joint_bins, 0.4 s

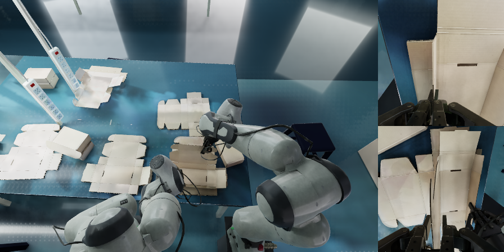R joints 6 -12 15 -146 32 127 95, 371 -88 196, -17 32 -93, -98 6 20, 22. L joints 29 -35 -93 -162 -99 141 -65, 228 16 53, 5 -30 -95, 100 -2 6, 3. Camera -138 -7 1170, 56 0 -83, 1 -100 1

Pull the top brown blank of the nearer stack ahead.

128 130 128 127 129 131 128 22 128 128 128 128 128 128 128 1
